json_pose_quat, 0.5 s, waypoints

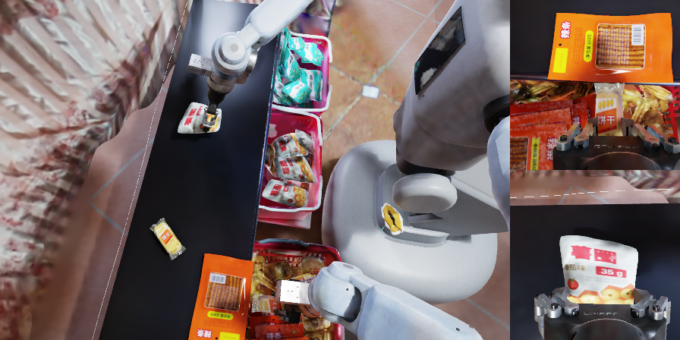R 596 -81 49, 29 4 -96, 3 -100 -4, 89. L 318 408 35, 35 2 -94, 8 -100 1, 31. Camera 349 530 1002, 7 -44 -90, -99 -16 0
{"right": {"position": [0.596, -0.081, 0.049], "rotation": [0.019, -0.989, -0.010, -0.147], "gripper": 0.089}, "left": {"position": [0.318, 0.408, 0.035], "rotation": [0.003, -0.984, -0.039, -0.176], "gripper": 0.031}}

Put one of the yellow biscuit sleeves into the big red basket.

{"right": {"position": [0.636, -0.067, 0.037], "rotation": [0.015, -0.988, -0.002, -0.151], "gripper": 0.085}, "left": {"position": [0.299, 0.437, -0.025], "rotation": [0.014, -0.983, -0.059, -0.172], "gripper": 0.025}}
